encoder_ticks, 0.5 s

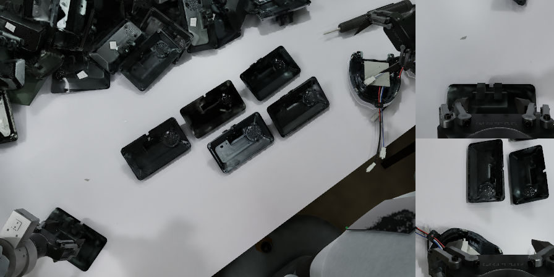R joints -97 15 53 120 -2 -17 -70, 347 -353 143, 25 25 -94, 97 0 26, 102. L joints 123 28 -32 -88 -60 0 35, 411 426 31, 14 -31 -94, -91 -41 0, 71. Camera 162 222 947, 27 -18 -95, -57 -82 0
946,2215,2652,3410,2030,1860,1247,102,3442,2363,1680,1052,1362,2049,2441,71

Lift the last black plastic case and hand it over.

946,2215,2652,3410,2029,1860,1247,102,3448,2367,1676,1052,1359,2049,2437,31
